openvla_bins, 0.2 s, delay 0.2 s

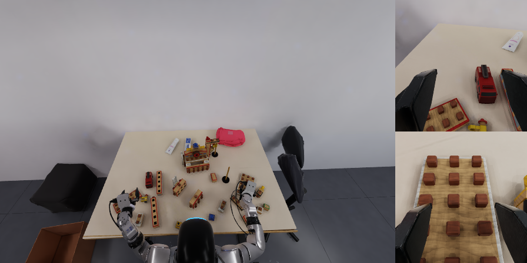R 323 356 993, 35 -22 91, 91 31 -28, 59. L -359 317 829, -19 -58 79, 98 -15 13, 62. Camera 1004, 1 -70 -72

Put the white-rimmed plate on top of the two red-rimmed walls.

130 126 133 128 128 128 189 128 128 128 128 128 128 198
